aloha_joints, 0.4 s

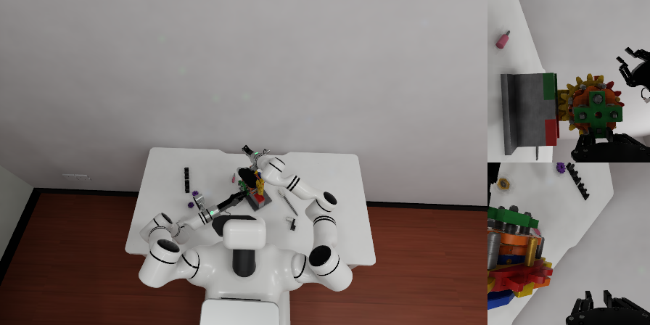R joints 63 104 68 77 32 -64 103, 543 15 262, 65 33 -69, 42 59 69, 23. L joints -38 -107 21 -38 -78 -78 85, 372 18 169, 56 -83 1, -1 0 100, 24. Camera -157 -18 1373, 50 3 -87, 4 -100 -2
[-0.660, -1.860, 0.362, -0.670, -1.362, -1.366, 1.477, 0.38, 1.099, 1.816, 1.182, 1.348, 0.551, -1.112, 1.802, 0.37]

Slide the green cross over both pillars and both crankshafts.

[-0.668, -1.873, 0.357, -0.661, -1.368, -1.356, 1.473, 0.00, 1.099, 1.816, 1.182, 1.348, 0.551, -1.112, 1.802, 0.37]
